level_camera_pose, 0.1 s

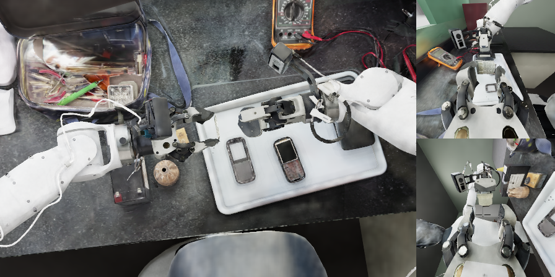R 66 957 212, -98 3 -18, 3 100 1, 54. L 6 956 195, 98 2 19, 19 1 -98, 39. Camera 1148, 0 98 18, 100 0 0
R516739303402503482503600501054 L501739299598502519519501402039

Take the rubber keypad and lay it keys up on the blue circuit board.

R513740302402500482500600500054 L500740299598500519519500402032
